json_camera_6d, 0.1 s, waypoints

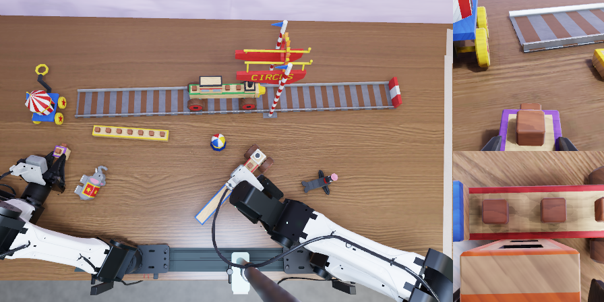R 62 98 830, -21 -25 95, 70 -72 -3, 51. L -482 17 903, 21 -83 52, 97 22 -5, 31. Camera 912, 2 -28 -96
{"right": {"position": [0.062, 0.098, 0.830], "rotation": [-0.685, -0.652, -0.324, 0.696, -0.717, -0.028], "gripper": 0.051}, "left": {"position": [-0.482, 0.017, 0.903], "rotation": [0.075, -0.513, -0.855, 0.975, 0.218, -0.046], "gripper": 0.031}}

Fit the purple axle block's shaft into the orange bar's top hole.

{"right": {"position": [0.054, 0.097, 0.837], "rotation": [-0.695, -0.637, -0.334, 0.677, -0.736, -0.007], "gripper": 0.052}, "left": {"position": [-0.482, 0.017, 0.903], "rotation": [0.079, -0.514, -0.854, 0.978, 0.208, -0.035], "gripper": 0.000}}
